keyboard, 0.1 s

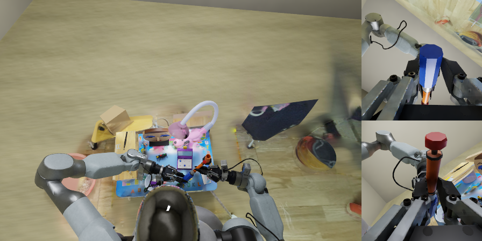R 62 1004 269, -97 -12 22, 11 55 83, 14. L 11 1071 230, 94 19 -27, 12 57 82, 28. Camera 1288, -1 88 47, 100 1 0

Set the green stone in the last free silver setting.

R> a1 f1 s1 x14 L> d1 r1 w1 x28
